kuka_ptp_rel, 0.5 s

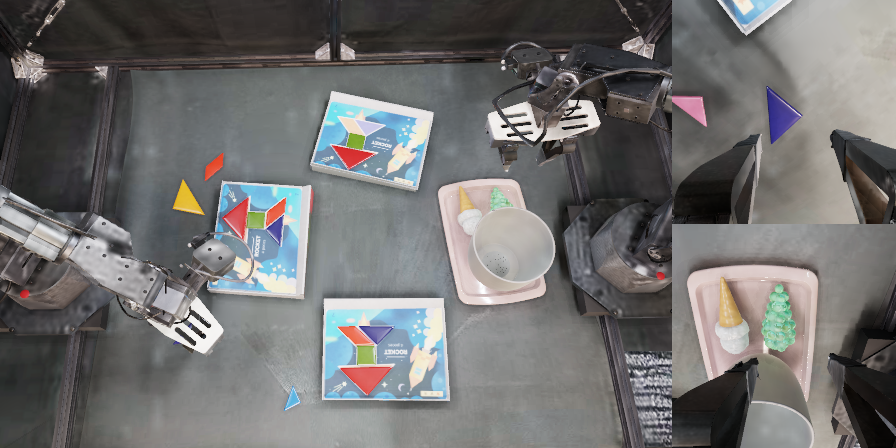R joints -34 -21 40 0 71 50, 127 -281 143, -2 -2 -100, 9 -100 2, 45. L joints -23 -6 49 1 46 -76, -102 242 50, -1 -2 -100, -62 -79 2, 48. Camera -279 25 918, 37 -1 -93, -3 -100 0

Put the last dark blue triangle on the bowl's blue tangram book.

R: GRIP(45.4)
L: PTP_REL {A1 0.01, A2 2.15, A3 1.04, A4 0.12, A5 -3.18, A6 -0.40}
L: GRIP(48.3)
